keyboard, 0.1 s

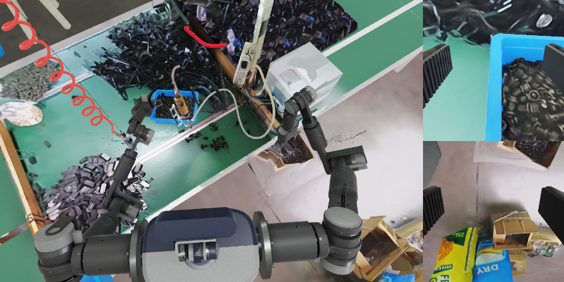R 328 1126 408, 18 98 -7, 78 -10 62, 75. L -319 1168 699, 4 60 80, 100 -4 -3, 74. Camera 1282, -1 93 36, 100 1 0

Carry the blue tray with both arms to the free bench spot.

R> a2 f2 s2 q1
